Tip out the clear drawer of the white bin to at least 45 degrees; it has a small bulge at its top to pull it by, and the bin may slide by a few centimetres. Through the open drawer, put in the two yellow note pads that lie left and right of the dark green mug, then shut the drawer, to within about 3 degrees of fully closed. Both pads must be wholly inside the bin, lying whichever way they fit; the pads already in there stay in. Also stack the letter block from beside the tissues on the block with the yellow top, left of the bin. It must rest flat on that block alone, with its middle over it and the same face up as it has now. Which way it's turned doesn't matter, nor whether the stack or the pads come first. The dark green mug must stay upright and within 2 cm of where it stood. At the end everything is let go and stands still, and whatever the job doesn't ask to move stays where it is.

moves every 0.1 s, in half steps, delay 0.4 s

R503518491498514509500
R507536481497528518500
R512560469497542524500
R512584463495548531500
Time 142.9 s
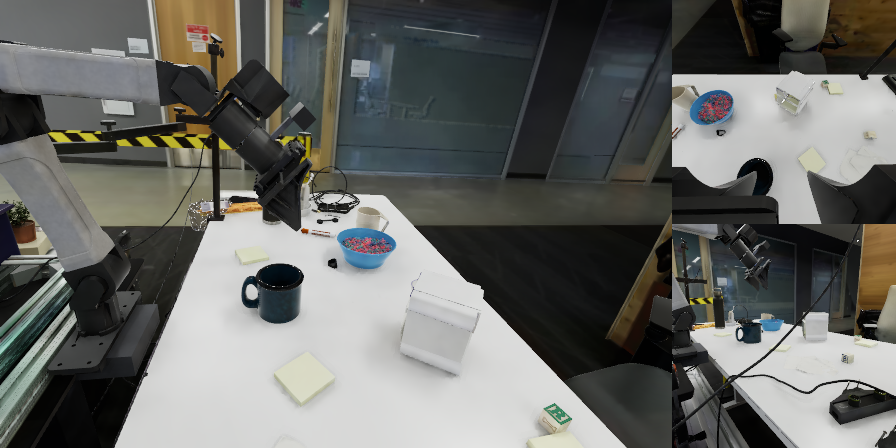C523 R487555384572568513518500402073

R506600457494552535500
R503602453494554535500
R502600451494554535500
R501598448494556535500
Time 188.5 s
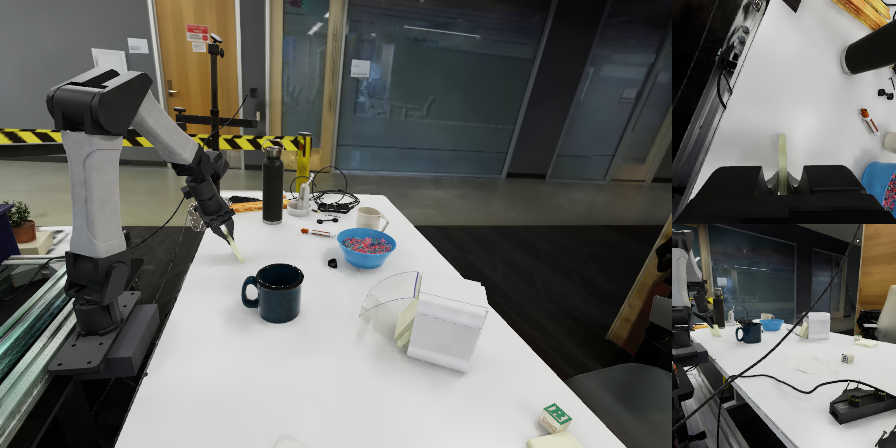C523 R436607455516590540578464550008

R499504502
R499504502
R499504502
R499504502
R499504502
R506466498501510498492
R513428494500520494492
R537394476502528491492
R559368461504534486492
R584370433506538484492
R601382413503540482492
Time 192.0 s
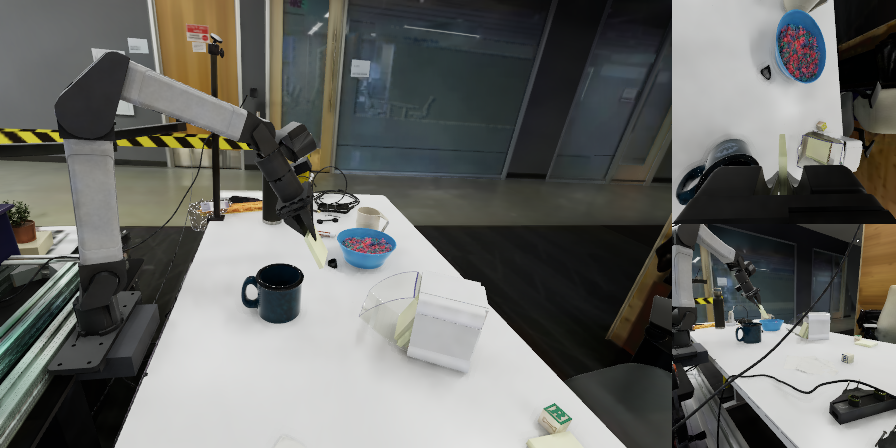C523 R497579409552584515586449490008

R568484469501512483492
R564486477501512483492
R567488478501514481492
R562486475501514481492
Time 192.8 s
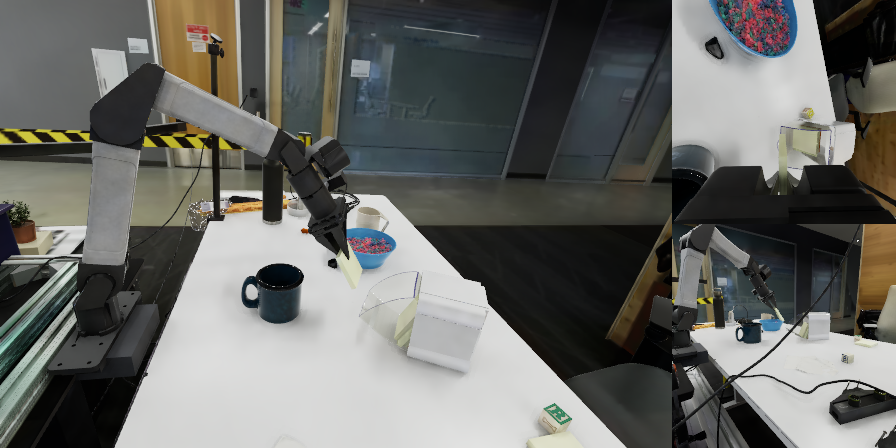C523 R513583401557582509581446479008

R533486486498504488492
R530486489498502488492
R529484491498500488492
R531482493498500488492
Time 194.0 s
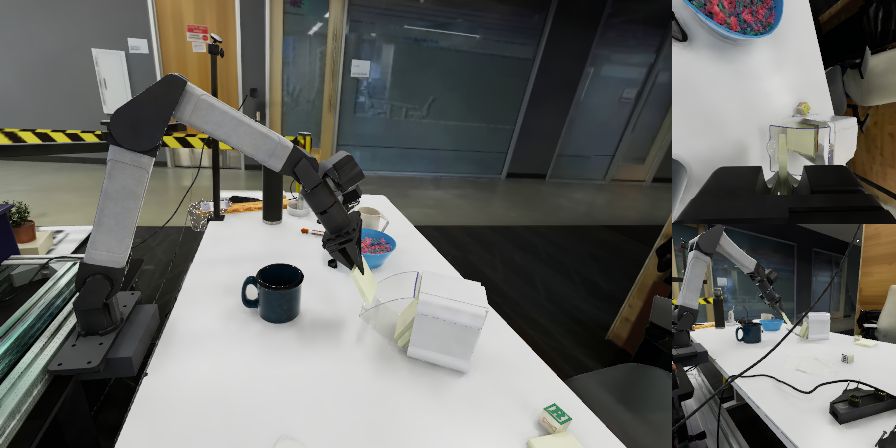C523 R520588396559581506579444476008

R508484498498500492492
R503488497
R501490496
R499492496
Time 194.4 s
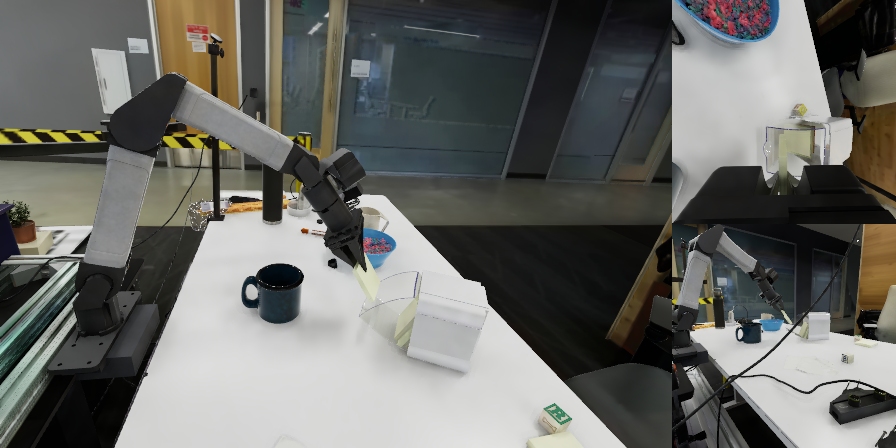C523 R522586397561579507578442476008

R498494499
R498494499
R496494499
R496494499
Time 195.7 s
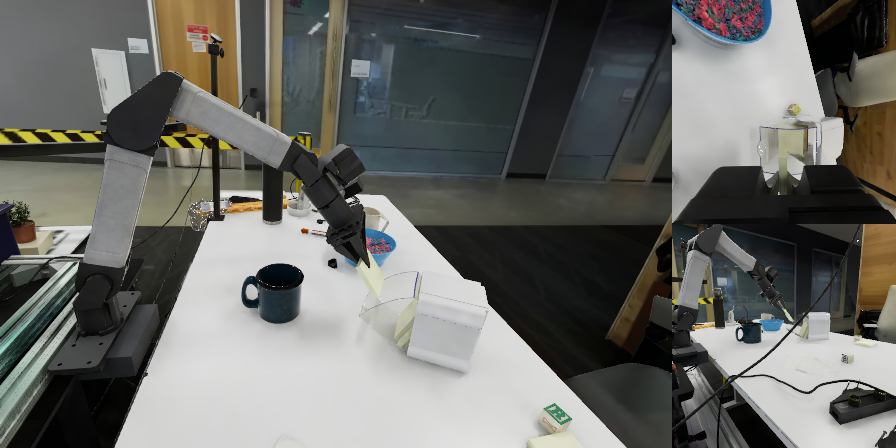C523 R523583396563577506576439476008

hold
R513520494501500504492
R526538490
R538556489504500507492
R547572488503498510492
R550576491503498510492
R551568495504496507492
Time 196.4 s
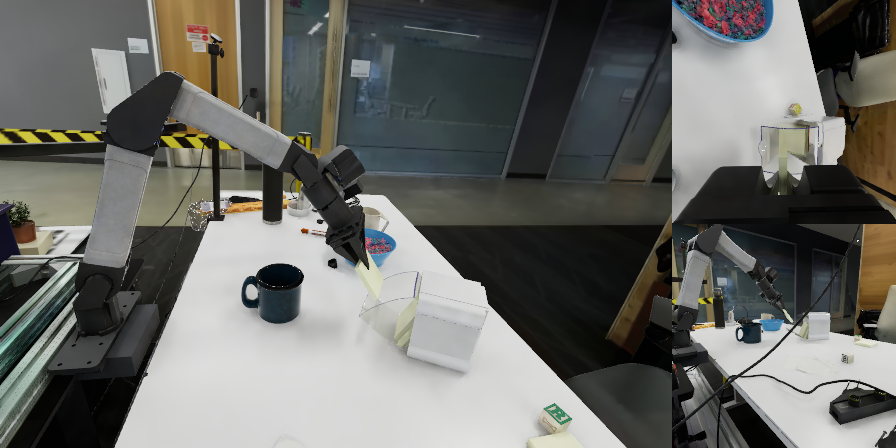C523 R523584396563577506576440476008

R550556500505496503492
R549548502506496498492
R538538503504496499492
R531532505504496499492
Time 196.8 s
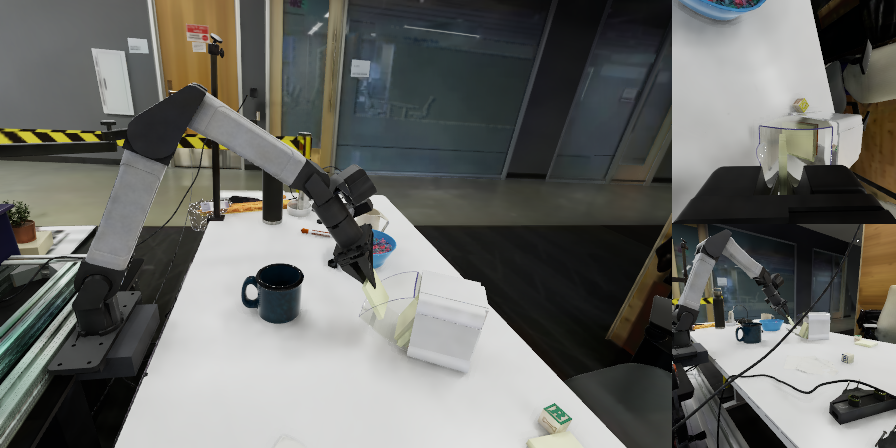C523 R528595392559581504579444475008

R525522507
R521518508
R528514504506494498514
R533516499510492497514
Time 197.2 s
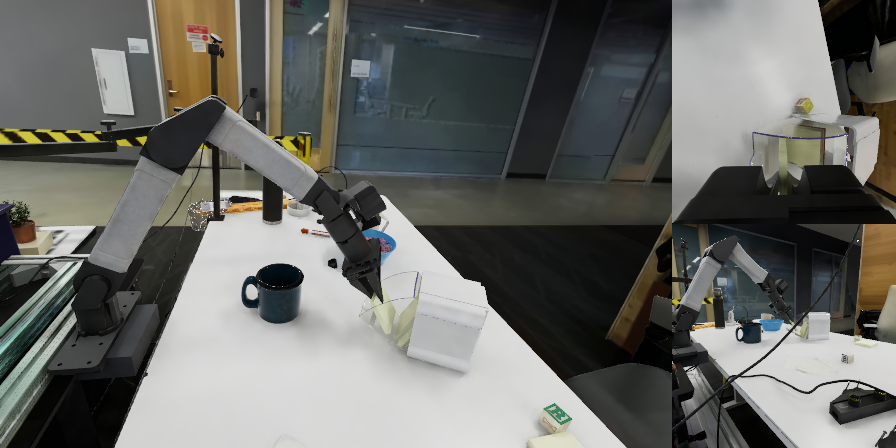C523 R531600391559581505579444474008

R538510495510490493528
R538504493509490487512
R539500497504488480516
R537498497501488475506
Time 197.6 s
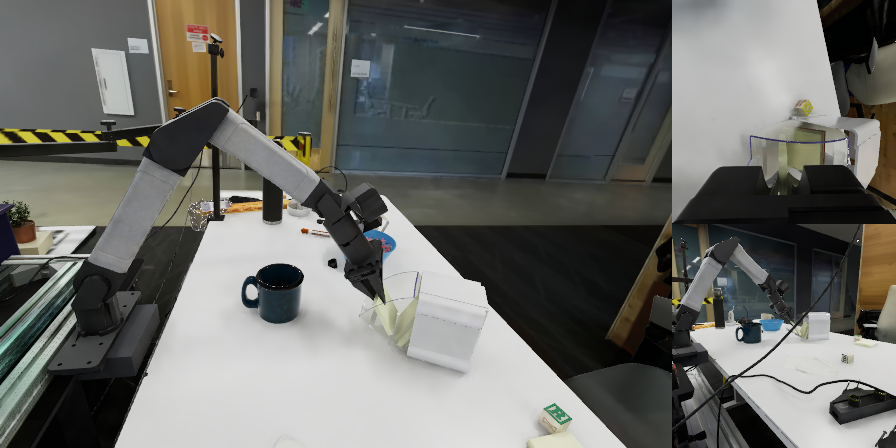C523 R534601391560580507578443475024

R529500500498488473505
R529492500497490470500
R531482499497492470500
R533472499495494464500
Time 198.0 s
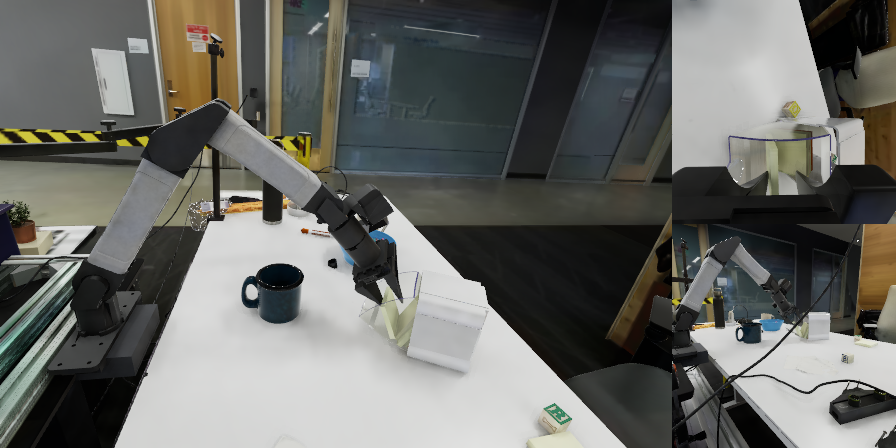C523 R539600388566574511574437476044

R535466498494494458500
R528468496494496466500
R522470498497498476500
R521472500499500484500
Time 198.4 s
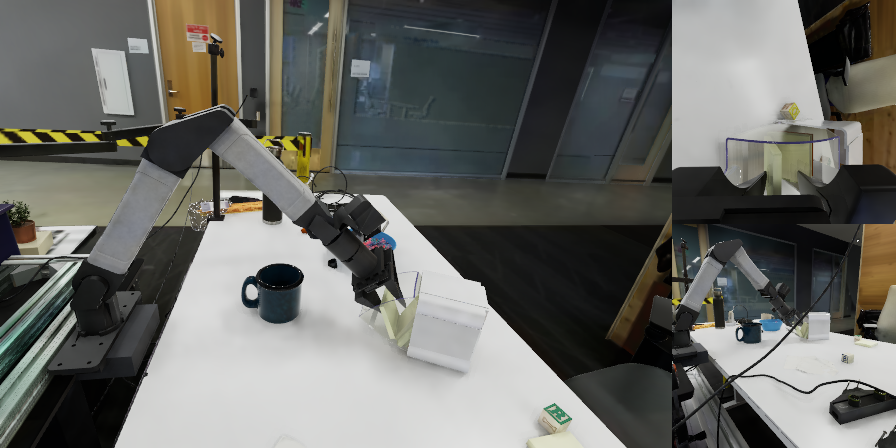C523 R540602388572568512569430479044

R515478500499500490500
R508488498
R504494499
R504494499
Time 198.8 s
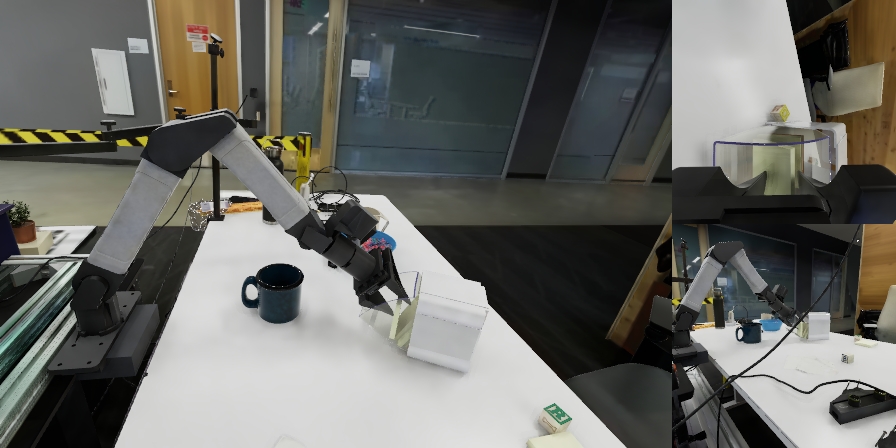C523 R543599388581557512558421482044

R502496499
R502496499
R502496499
R502496499
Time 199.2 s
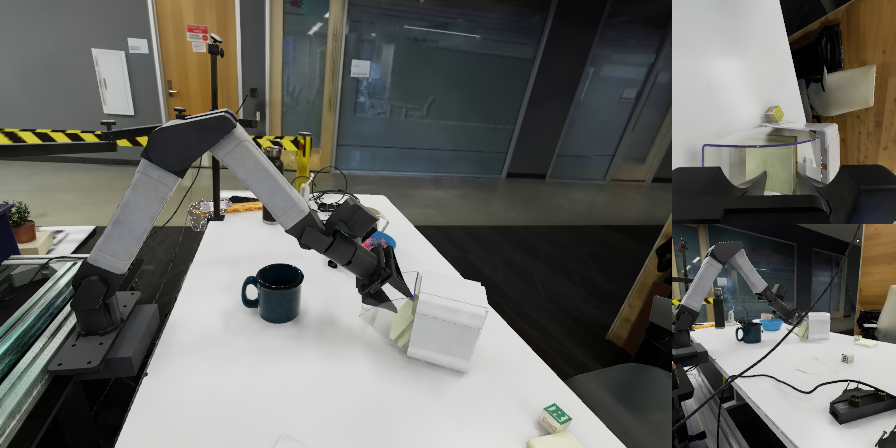C523 R544598388582556512557420483044

R502496499
hold
R502496499
R502496499
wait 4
R486496508502504499460
R467498516502508501460
R448498522504520505470
R429510527505530511492
R419522530506536515500
R411532522506542519500
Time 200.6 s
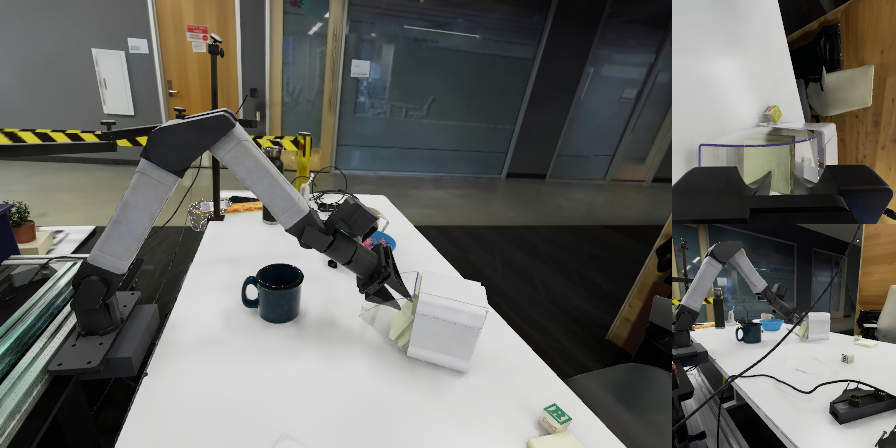C523 R544597387583555511556419482019

R409546508507552523500
R408554500507558523500
R408558500507562523500
R414550505506564521500
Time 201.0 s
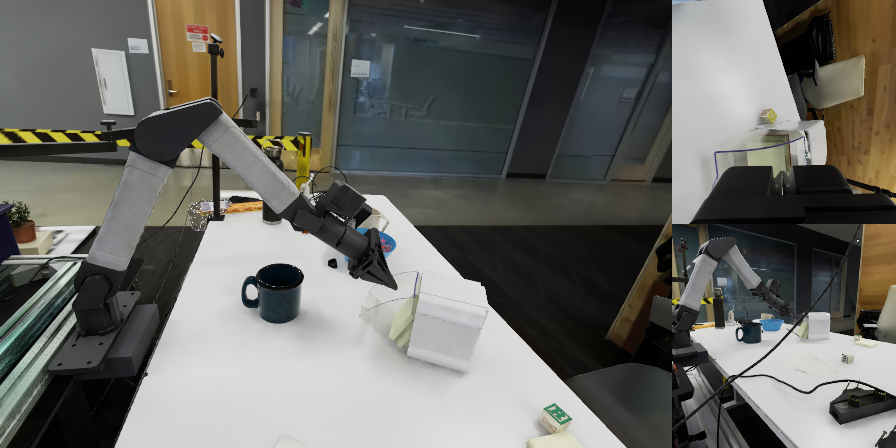C523 R538591393585553503552419474000

R428554503506558519500
R435572500503552518500
R433596493501548523500
R431608491497546526500
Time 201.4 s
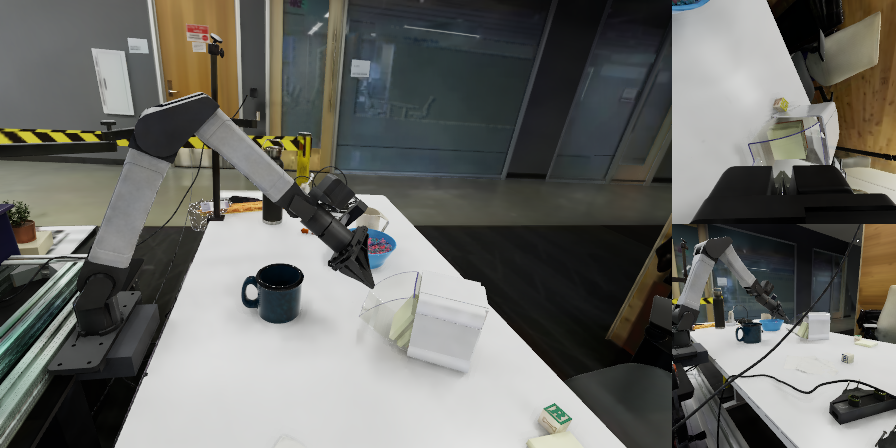C523 R525594396578560483549424456000

R448616493496532522500
R467618493496520516500
R496598487497512511500
R520576482496506507500
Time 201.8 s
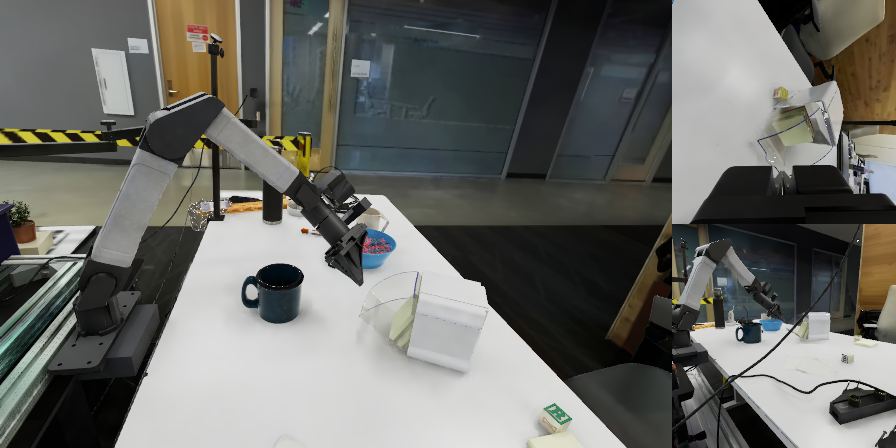C523 R520598398570564469540428443000

R539540482499504504500
R554514480
R546486486
R527476494498498507500
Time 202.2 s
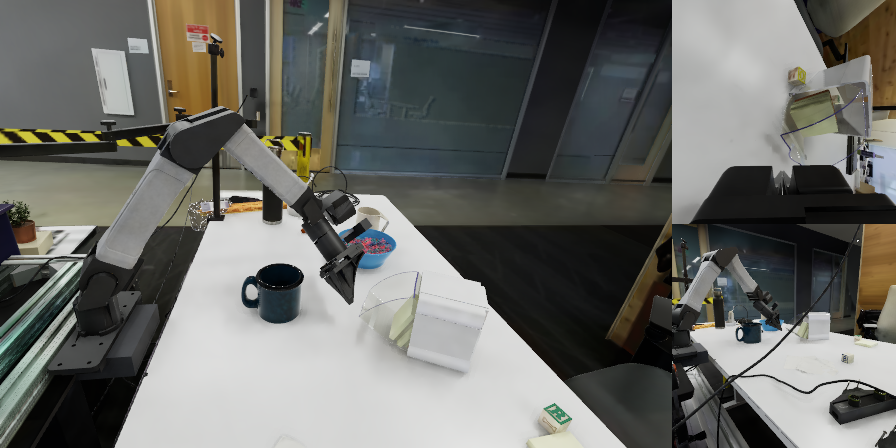C523 R518608397564567463540430441000

R513480494495496512500
R506486492494496516500
R507490489494496516500
R512490486496496516500
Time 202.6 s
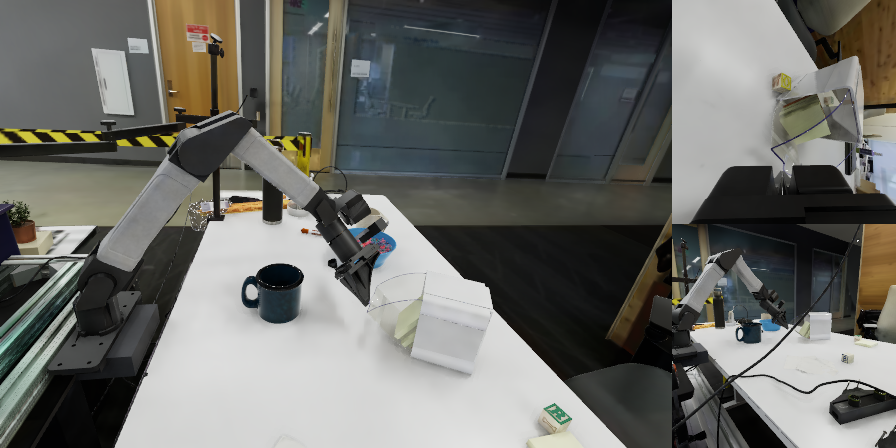C523 R527604394566565462534429438000

R517496487496496516500
R517504487497496518500
R507524494497496518500
R495548497496494520500
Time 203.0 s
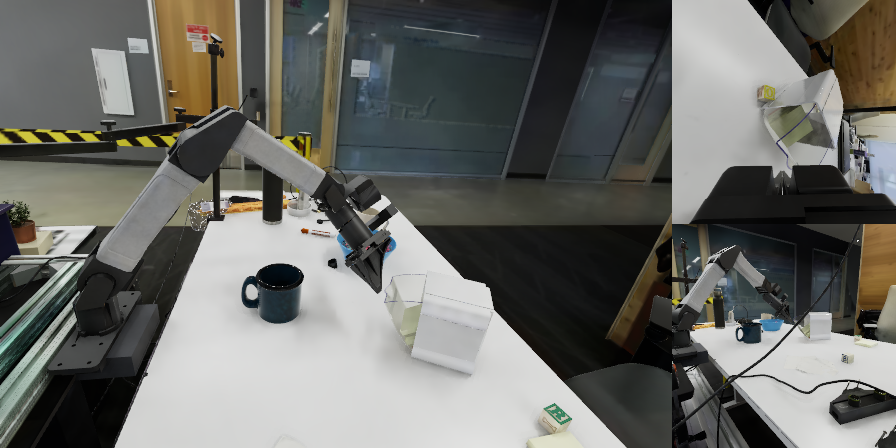C523 R532593393567563462533428439000

R484568501494494523500
R482572503494494523500
R484570503494496523500
R484570503496496520500
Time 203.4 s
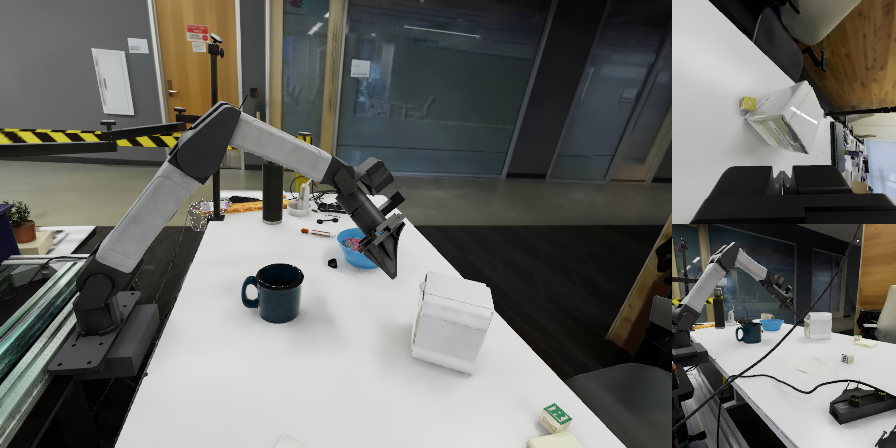C523 R537585391569562462530428438000

R487560504497496518500
R490534503499498511500
R494510502
hold
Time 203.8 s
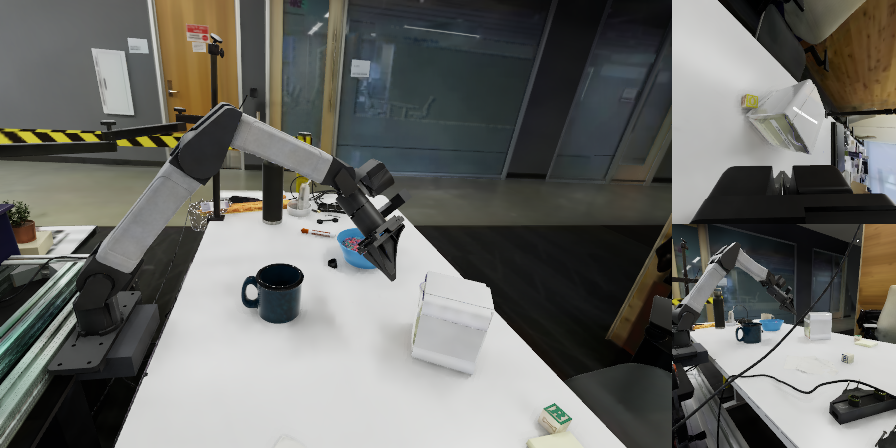C523 R536589391566565462535429439000

hold
hold
R479494479512502490500
R460488458522502483500
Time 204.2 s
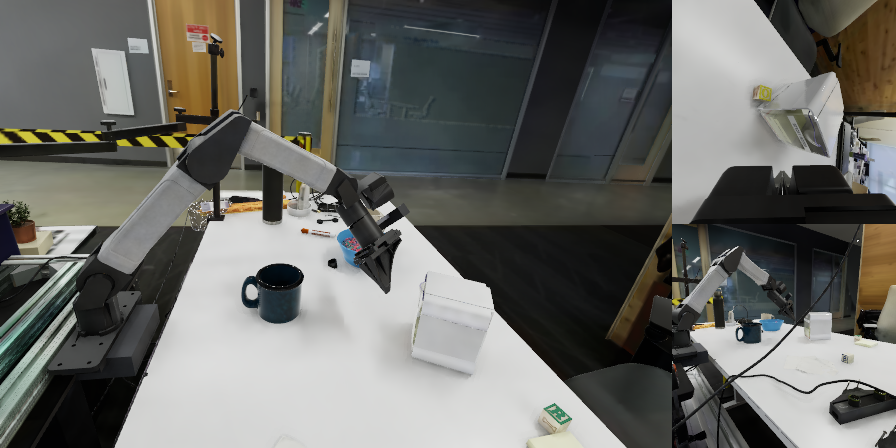C523 R535594391563568462540430440000

R463478461523502480500
R496446451530504466500
R523432451534504454500
R515442439535502456500
R518452455527502465500
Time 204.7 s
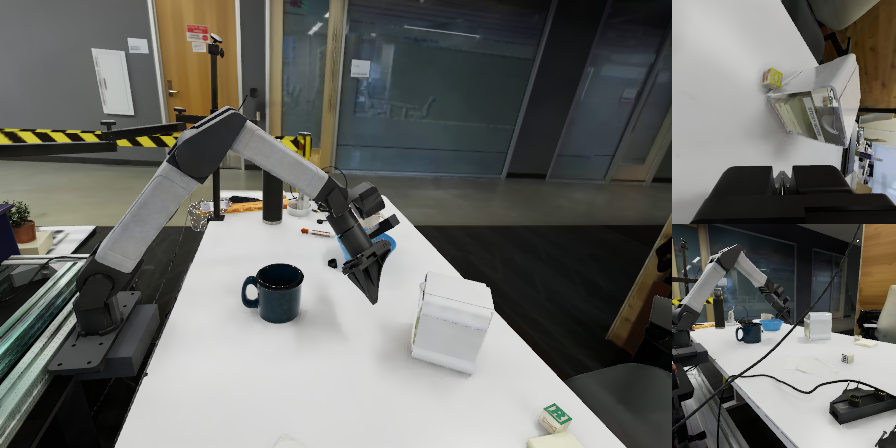C523 R524601385558573463544434439000

R522458456525500465500
R521460452527498465500
R509462439529496464500
R515456452522498468500
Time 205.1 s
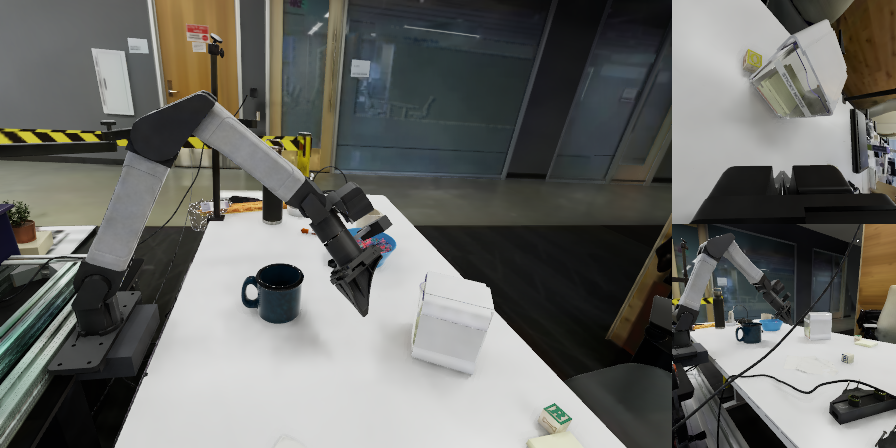C523 R522598375565570469533438429000

R522452449521498465540
R524452449523496464540
R515458439526494463540
R516458449518496470533
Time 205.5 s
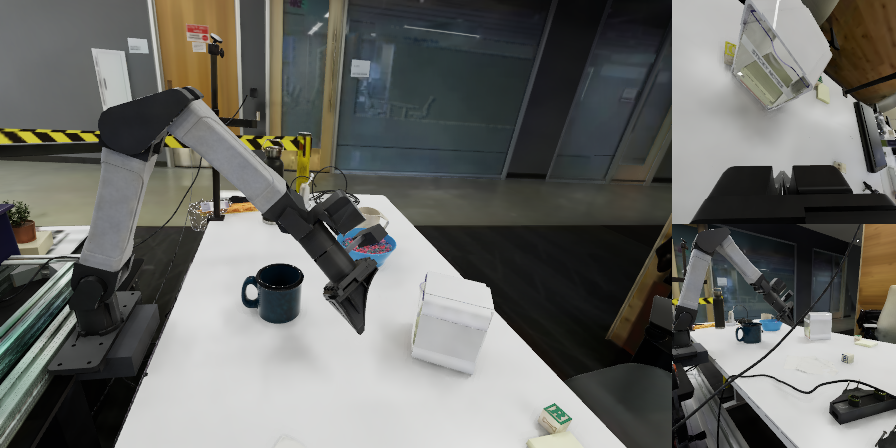C523 R519600362569568476525446420000

R519456446517496468515
R522456448519494465507
R515458437522494462500
R513456446517498468500
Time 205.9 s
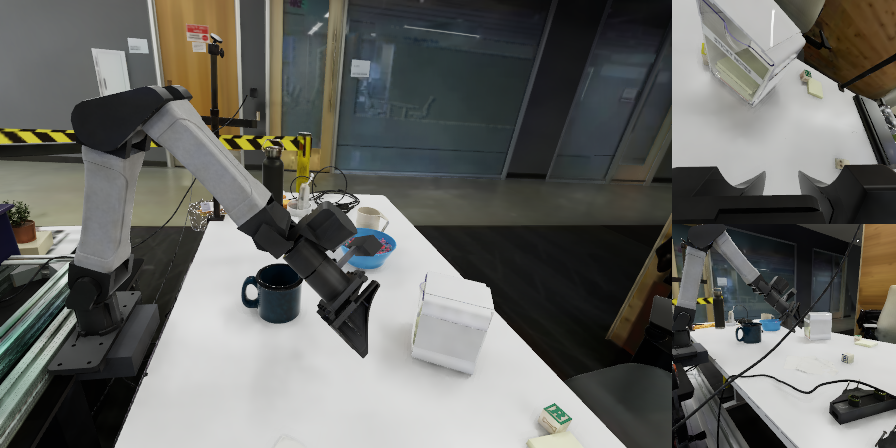C523 R518600351575564482519453414054

R515454445517498468500
R521452446519496465500
R517458437523496464500
R513466446518498470500
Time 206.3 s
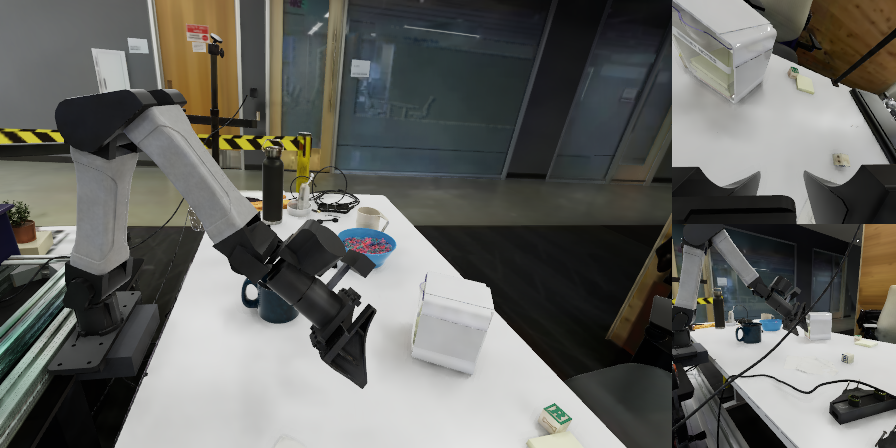C523 R516602340580559487513461409062

R509478447519498473500
R510492449522496475500
R506500438526494474500
R505494446518498478500
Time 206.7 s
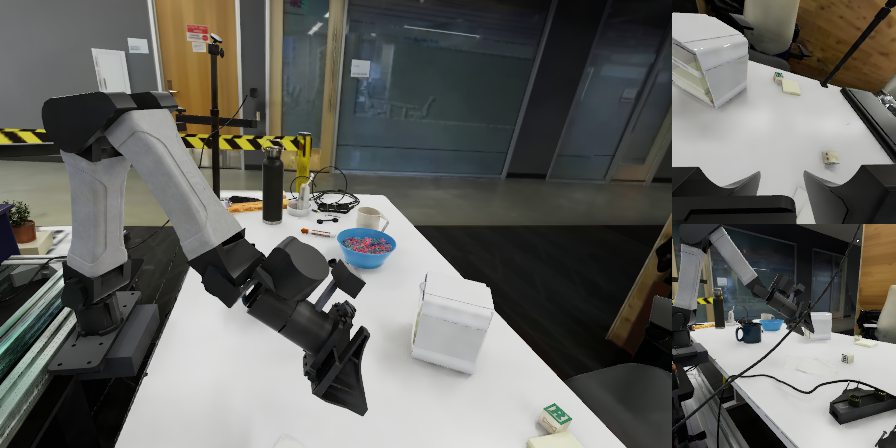C523 R517598329586549490508469405062

R508486443518498476500
R518478442519496471500
R521480429522496468500
R518476436515498475500
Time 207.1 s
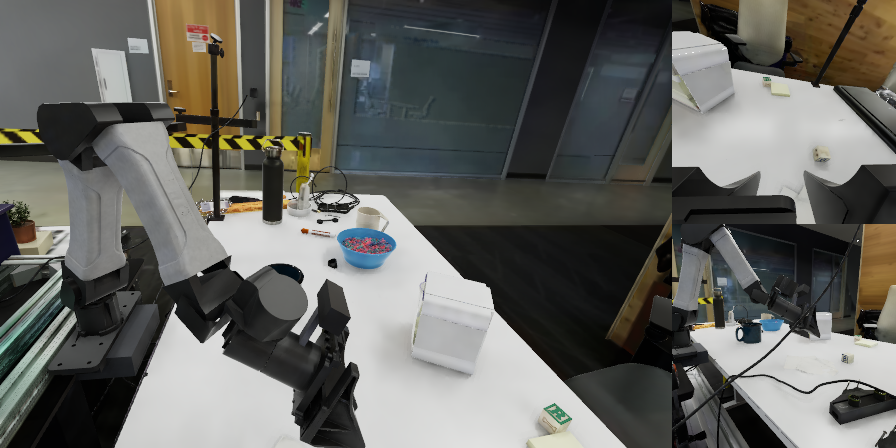C523 R514602319590544495504480402062

R518474440515498473500
R522472448514498471500
R524478449515496473500
R518484449515498475500
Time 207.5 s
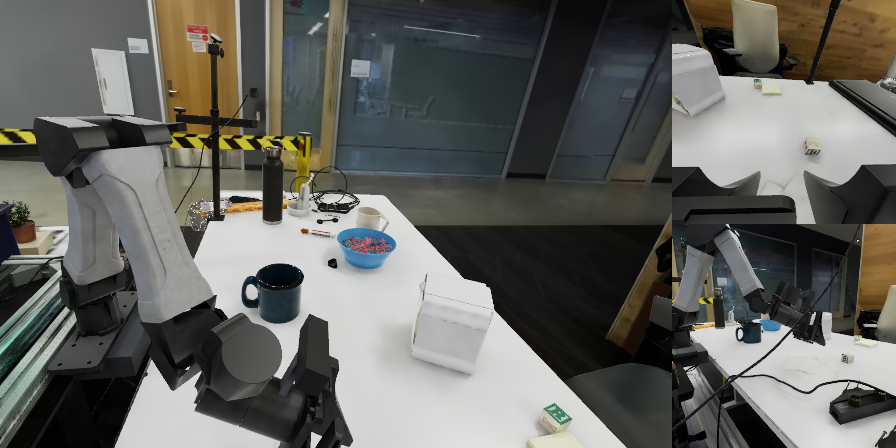C523 R513606309593538498502491400062

R516476462509500481500
R519474473503498482500
R523478479498498486500
R522484477497498489500
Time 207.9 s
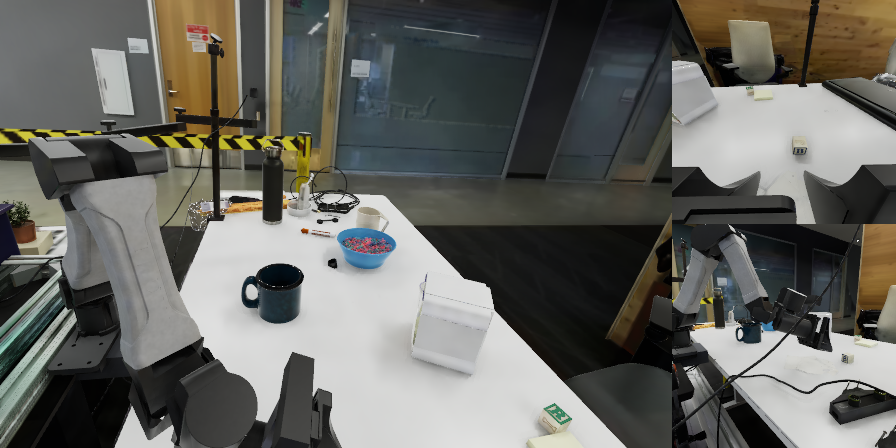C523 R514607302596529502501500400062

R520490477497498490500
R517490478498500492500
R515490475496500493500
R515490473496502493500
